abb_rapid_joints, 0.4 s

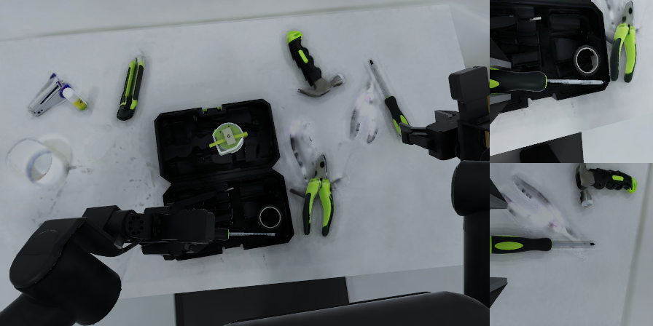R joints 11 -12 -9 -128 28 75 49, 375 -328 89, 55 13 -83, 23 -97 0, 70. L joints 13 54 -31 -138 -19 40 -61, 207 122 77, -5 -49 -87, -100 10 0, 27. Camera 157 40 835, 23 -2 -97, -10 -99 0
T_ROB_R: MoveAbsJ [11.3,-11.5,-8.6,-128.4,27.8,74.7,49.0], vmax, fine, tool0;
T_ROB_R: g_MoveTo 70.3;
T_ROB_L: MoveAbsJ [13.1,54.0,-30.7,-137.9,-18.7,39.6,-60.7], vmax, fine, tool0;
T_ROB_L: g_MoveTo 26.9;

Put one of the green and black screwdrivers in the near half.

T_ROB_R: MoveAbsJ [5.9,-11.5,-5.8,-119.4,27.8,73.4,47.0], vmax, fine, tool0;
T_ROB_R: g_MoveTo 54.6;
T_ROB_L: MoveAbsJ [12.9,52.6,-32.6,-134.1,-19.5,36.8,-58.9], vmax, fine, tool0;
T_ROB_L: g_MoveTo 0.0;
